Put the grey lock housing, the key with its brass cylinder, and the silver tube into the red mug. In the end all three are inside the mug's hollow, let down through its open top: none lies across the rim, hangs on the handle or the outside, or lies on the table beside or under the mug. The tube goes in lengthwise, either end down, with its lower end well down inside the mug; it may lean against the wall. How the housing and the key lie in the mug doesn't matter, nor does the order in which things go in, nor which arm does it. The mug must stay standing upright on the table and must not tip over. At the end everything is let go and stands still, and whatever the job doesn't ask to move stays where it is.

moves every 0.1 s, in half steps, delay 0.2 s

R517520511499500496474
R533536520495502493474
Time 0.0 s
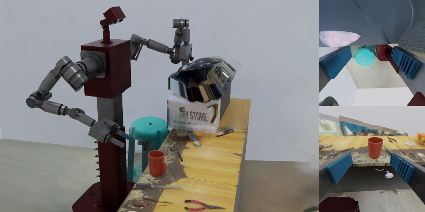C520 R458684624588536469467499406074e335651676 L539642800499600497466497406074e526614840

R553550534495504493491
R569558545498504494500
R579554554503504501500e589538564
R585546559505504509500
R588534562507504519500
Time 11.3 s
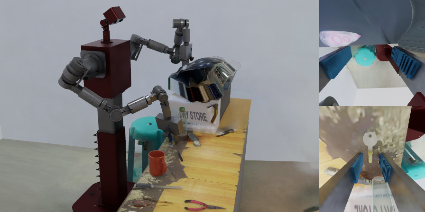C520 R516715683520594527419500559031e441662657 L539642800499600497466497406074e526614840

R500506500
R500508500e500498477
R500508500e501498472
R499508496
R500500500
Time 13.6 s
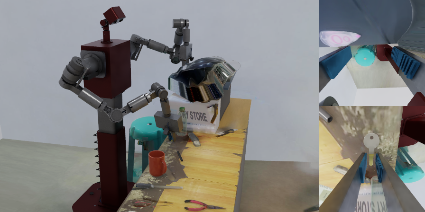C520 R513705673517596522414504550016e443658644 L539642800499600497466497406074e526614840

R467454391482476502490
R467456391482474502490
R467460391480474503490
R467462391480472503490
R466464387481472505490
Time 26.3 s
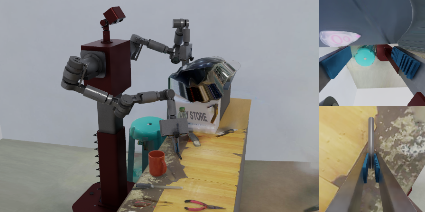C520 R519711656511591461403501476010e453645653 L539642800499600497466497406074e526614840

R472406446533518480491
R468414435537520478491
R466424429541524479491e453530428
R466434429542524481491e452530445
R466442429544524482491
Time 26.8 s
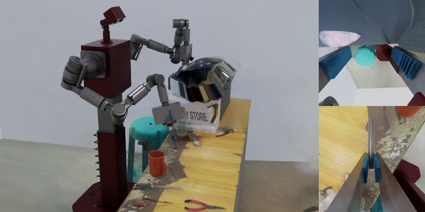C520 R512686643525596489403525498010e446649630 L539642800499600497466497406074e526614840

R465446427550526484491
R463454428552524485491
R465456426553526487490
R464464430557526492490
R465470432561524493490
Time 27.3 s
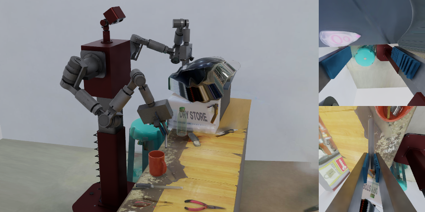C520 R503672623541588526411531534010e433653615 L539642800499600497466497406074e526614840

R469482437562522495490
R471490444563520498490
R480498463551516501490
R488504479536510500490
R495502491517504500490
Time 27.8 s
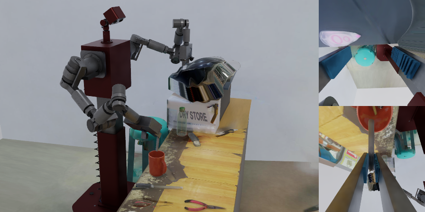C520 R494668608551562559422505563010e424653606 L539642800499600497466497406074e526614840

hold
hold
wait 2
R499522498
R499546496
R497556497
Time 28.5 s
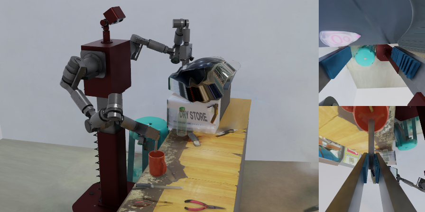C520 R494669607553557563423501564010e421654605 L539642800499600497466497406074e526614840

R497560497
R497560499
R497556499
R497544499
R497534499
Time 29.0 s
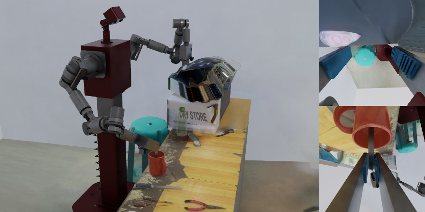C520 R494685606552557563423500564010e418658607 L539642800499600497466497406074e526614840

R497520499500500500514
R499508498500500500510
hold
hold
hold
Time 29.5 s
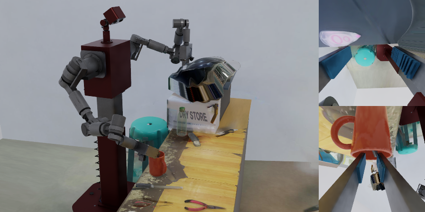C520 R493690606552557563423500564020e417659608 L539642800499600497466497406074e526614840

hold
R501478502
R501458504
R499446498
R493440492
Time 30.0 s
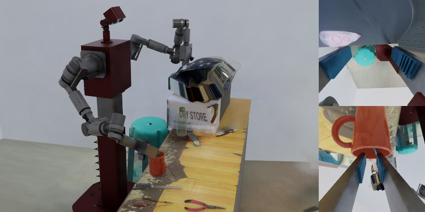C520 R493687606552557563423500564020e417658607 L539642800499600497466497406074e526614840

R477446472500502500529
R465454455500502500529
R469468460500500500508
R476480468
R488490483
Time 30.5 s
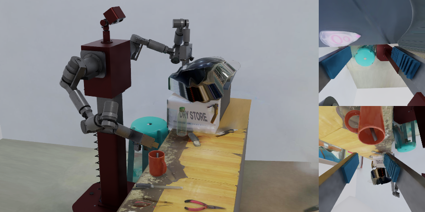C520 R487674598553558563424500565048e417653602 L539642800499600497466497406074e526614840

R497496497
hold
hold
hold
hold
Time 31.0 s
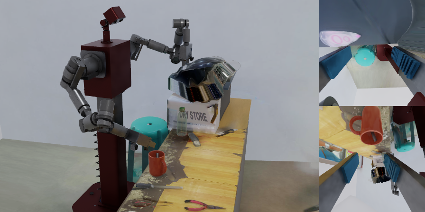C520 R485672596553557563424500564048e416651600 L539642800499600497466497406074e526614840

hold
hold
hold
hold
hold
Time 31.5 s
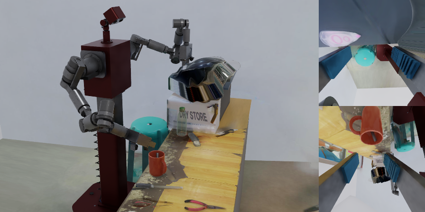C520 R485672596553557563424500564048e416651600 L539642800499600497466497406074e526614840

hold
hold
hold
hold
hold
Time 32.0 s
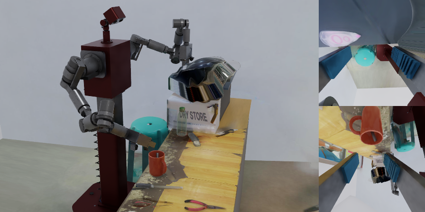C520 R485672596553557563424500564048e416651600 L539642800499600497466497406074e526614840

done
